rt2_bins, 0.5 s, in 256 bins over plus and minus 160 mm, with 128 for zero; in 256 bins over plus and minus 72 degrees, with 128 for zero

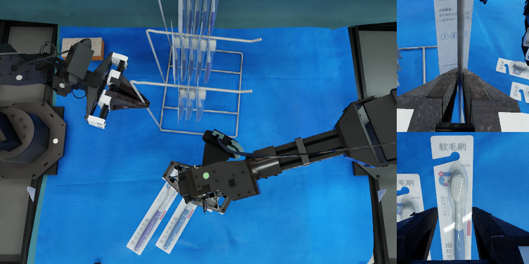R -129 23 48, 0 -1 -100, -50 -86 1, 32. L 44 135 179, -25 -93 -26, -97 26 2, 2. Camera -162 28 768, 24 -1 -97, 0 -100 1

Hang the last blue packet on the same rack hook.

0 129 128 128 128 128 128 122 128 128 128 128 128 128 255
